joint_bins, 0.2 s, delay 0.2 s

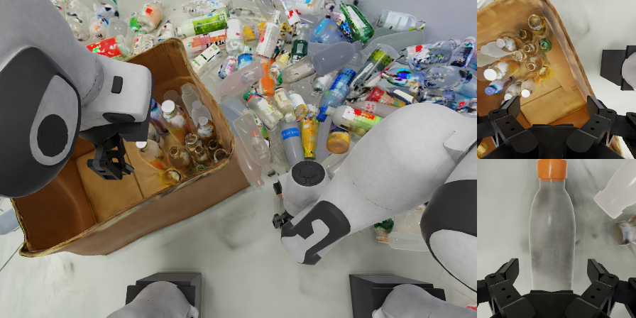R joints 33 41 8 -145 2 172 -26, 230 -62 57, -25 -8 -97, 34 -94 0, 85. L joints 0 -40 -1 -153 0 112 45, 330 301 492, -2 0 -100, -100 0 2, 85. Camera 172 104 938, 29 2 -96, 1 -100 -1

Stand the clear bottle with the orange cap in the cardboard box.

129 132 128 130 128 131 128 255 128 131 128 131 128 129 128 255
